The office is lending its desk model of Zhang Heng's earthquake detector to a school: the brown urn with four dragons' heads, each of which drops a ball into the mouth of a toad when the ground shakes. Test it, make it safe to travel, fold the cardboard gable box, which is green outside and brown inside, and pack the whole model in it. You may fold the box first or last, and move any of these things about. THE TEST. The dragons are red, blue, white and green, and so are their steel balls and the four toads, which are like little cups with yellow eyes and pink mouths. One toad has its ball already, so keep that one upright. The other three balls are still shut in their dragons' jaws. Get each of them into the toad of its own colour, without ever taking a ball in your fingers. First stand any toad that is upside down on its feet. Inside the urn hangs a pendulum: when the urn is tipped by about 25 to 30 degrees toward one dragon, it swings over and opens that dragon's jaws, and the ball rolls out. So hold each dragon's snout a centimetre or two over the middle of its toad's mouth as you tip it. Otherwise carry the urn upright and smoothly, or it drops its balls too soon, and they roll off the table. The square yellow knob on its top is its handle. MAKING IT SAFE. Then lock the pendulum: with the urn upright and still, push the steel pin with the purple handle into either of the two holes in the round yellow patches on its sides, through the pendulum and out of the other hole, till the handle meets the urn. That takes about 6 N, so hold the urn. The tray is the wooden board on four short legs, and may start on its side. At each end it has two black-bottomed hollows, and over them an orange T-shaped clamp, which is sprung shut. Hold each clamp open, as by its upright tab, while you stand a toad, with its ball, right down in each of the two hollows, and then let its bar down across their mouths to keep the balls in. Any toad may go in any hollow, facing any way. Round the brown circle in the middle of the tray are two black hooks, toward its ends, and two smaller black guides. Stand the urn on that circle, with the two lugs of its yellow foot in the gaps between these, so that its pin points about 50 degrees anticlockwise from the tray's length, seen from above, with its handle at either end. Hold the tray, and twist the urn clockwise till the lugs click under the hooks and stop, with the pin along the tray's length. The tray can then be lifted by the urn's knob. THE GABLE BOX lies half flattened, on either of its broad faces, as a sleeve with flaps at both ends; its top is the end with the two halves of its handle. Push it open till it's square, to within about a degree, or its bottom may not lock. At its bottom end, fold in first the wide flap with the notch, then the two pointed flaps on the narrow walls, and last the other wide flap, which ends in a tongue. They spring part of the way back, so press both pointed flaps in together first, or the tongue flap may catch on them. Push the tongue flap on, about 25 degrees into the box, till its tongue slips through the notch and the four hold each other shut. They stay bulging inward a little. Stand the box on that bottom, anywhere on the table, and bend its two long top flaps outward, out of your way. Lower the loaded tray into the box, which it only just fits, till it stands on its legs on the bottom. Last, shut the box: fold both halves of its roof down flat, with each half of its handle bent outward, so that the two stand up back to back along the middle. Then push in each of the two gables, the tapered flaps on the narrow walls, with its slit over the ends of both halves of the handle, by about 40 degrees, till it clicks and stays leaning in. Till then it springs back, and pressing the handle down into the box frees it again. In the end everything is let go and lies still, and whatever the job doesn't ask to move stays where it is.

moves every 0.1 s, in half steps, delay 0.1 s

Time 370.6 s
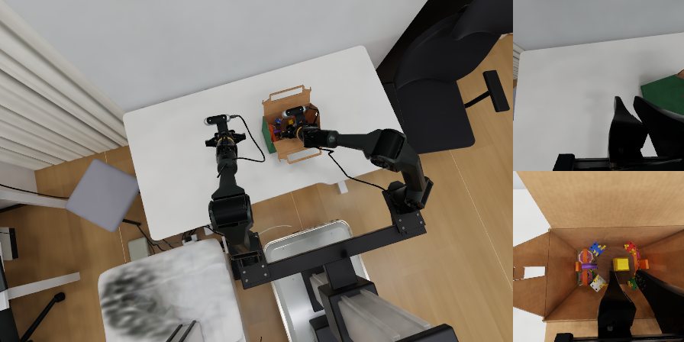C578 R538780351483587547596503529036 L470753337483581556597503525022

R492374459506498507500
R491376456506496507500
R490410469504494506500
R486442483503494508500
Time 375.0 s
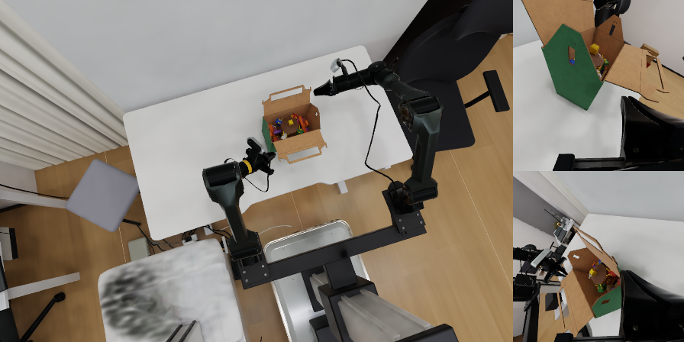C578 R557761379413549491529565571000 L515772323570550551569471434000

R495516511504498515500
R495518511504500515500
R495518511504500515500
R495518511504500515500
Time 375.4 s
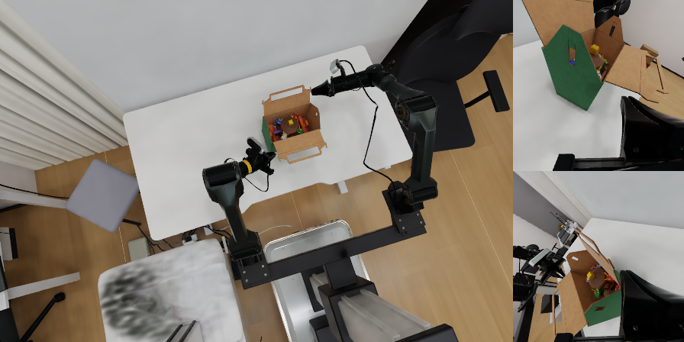C578 R555764381410543492524563574000 L515772323570550551569471434000

R495516511504500515500
R498514508501500512500
R502510505498500508500
R504508502
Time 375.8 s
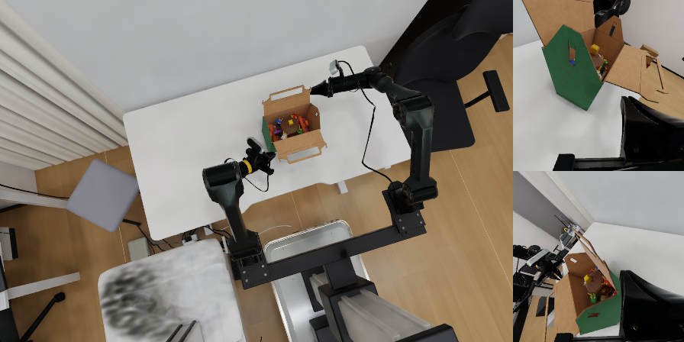C578 R553765382408538493520562576000 L515772323570550551569471434000

R504506500
R506508501
R506508501
R506506501
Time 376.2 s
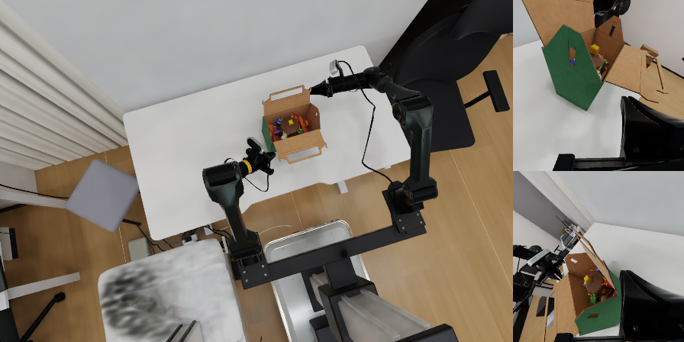C578 R553766382407537492519562576000 L515772323570550551569471434000

R504504500
hold
hold
hold
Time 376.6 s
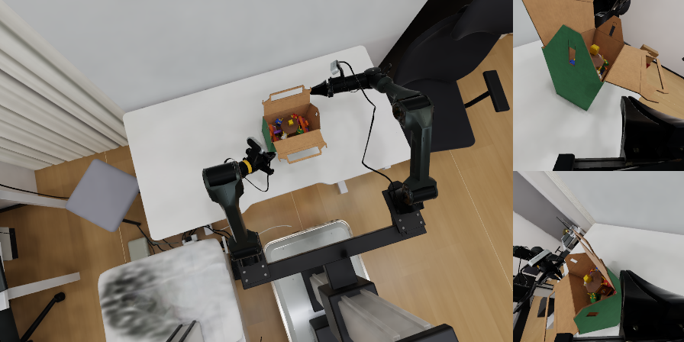C578 R554766383407536493518563575000 L515772323570550551569471434000

hold
R487508499 L508508506
R475516497 L516516512
R464520497 L524522515
R458522496 L528524520
R461516493 L528522520
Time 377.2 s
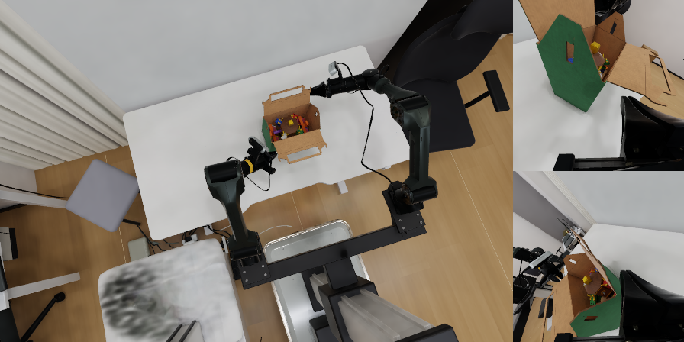C578 R552768382407535492518564574000 L518774324570550550569469434000

R468508492 L528520521
R483494484 L519502515
R495484478 L511486509
R503480470 L505474504
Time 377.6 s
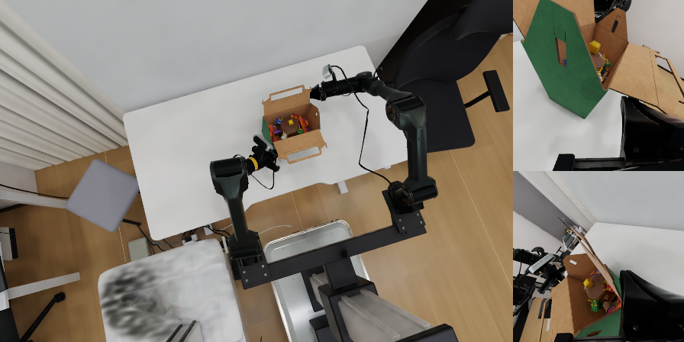C578 R547770380407535492518564574000 L522777327571549550569469434000

R504474467 L500462504
R505480460 L501456503
R505486456 L502456501
R501492470 L500460504
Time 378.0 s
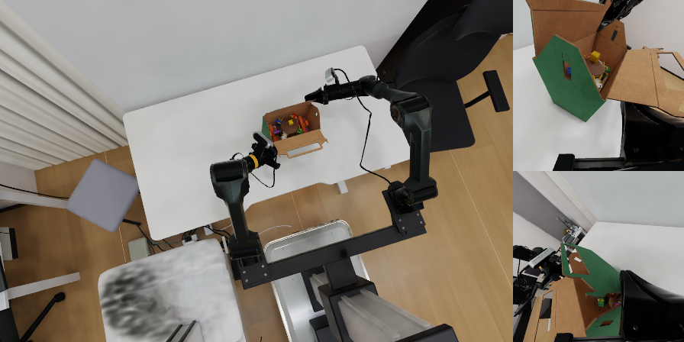C578 R549767375407536492519564574000 L521771329570549552569470435000

R499494484 L500460509
R523484493 L497466516
R550472497 L496468522
R569466499 L495472524
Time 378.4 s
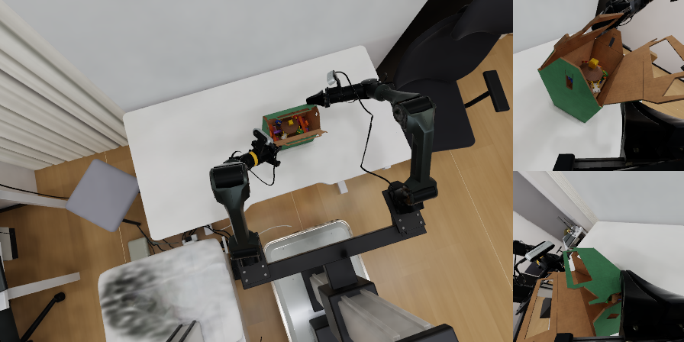C578 R551766372407536493519564574000 L521766330571550550569469434000

R551474499 L491476529
R525484494 L488478536
R505492489 L485482542
R501494489 L484488543
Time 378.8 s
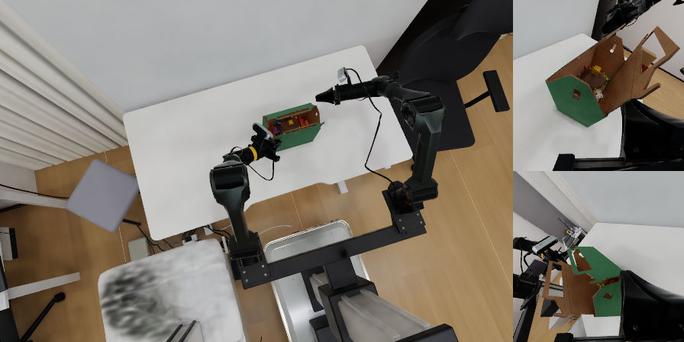C578 R559763374407535494519564574000 L521763334571550550568469433000

R500494491 L488496530
R500492491 L491502516
R499494493 L478496499
R498496495 L469490490
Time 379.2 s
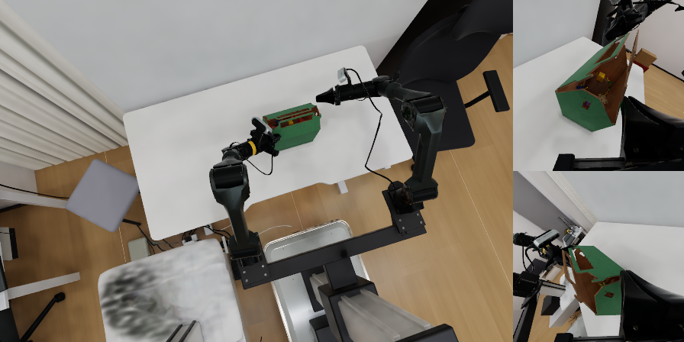C578 R559762373407536493519563575000 L520762338571549550568470433000

L466486487
L474480486
L481478485
L487480485
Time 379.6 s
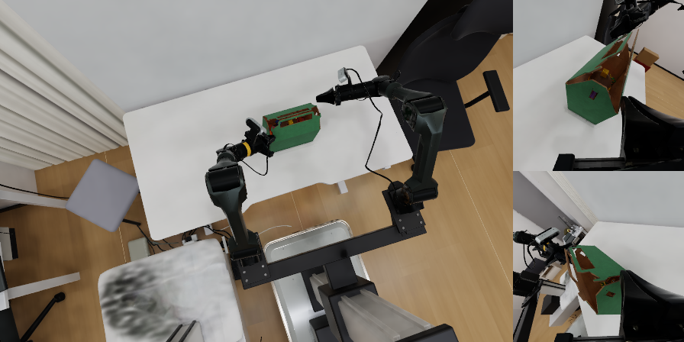C578 R559762372407536493519563575000 L514761337570550551569470434000

L487482485
L488484488
L488484488
L490484489
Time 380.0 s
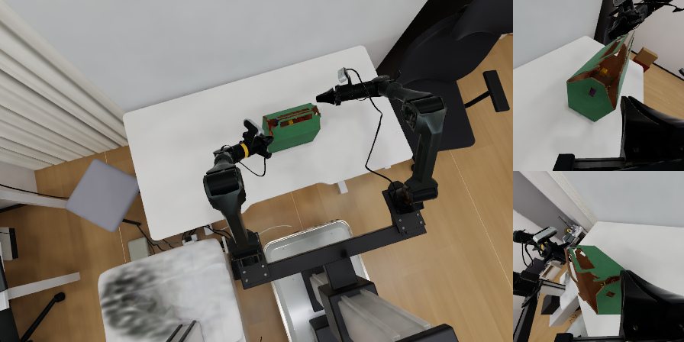C578 R559762372407536493519563575000 L512759335570550550569470434000

L493486490
L498490495
L500492496
L500492496
